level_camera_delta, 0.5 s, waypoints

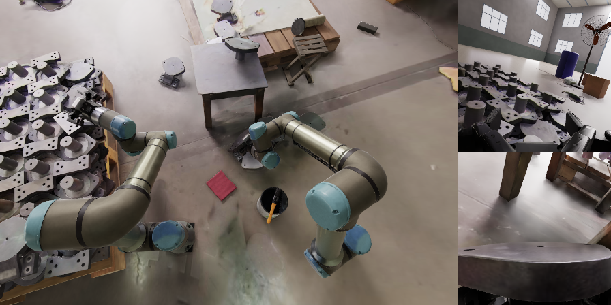R 76 1011 523, -28 69 67, 73 -30 62, 50. L -646 663 526, -86 11 49, 47 -20 86, 88. Camera 1107, -1 91 41, 100 2 0

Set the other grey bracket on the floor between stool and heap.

R498484502501500501460 L500500500500500500500
